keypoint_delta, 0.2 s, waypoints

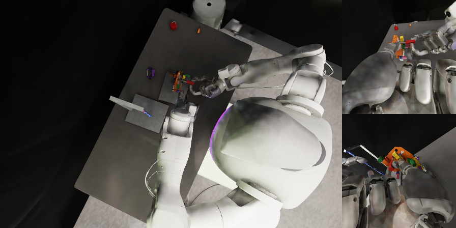R 101 908 239, -93 -26 25, 25 2 97, 11, tips -48 -78 195, -45 -94 194, -29 -70 100, -9 -76 95, 8 -85 85. L 67 857 176, 18 25 95, 48 83 -30, 29, tips -46 78 194, -44 114 194, -23 78 97, -4 79 90, 17 85 83. Camera 1089, 0 100 9, 100 0 0

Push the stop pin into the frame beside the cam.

R499500501503500509497499488t500500500 L500500500502504499498496501t500500500i500500500m500500500
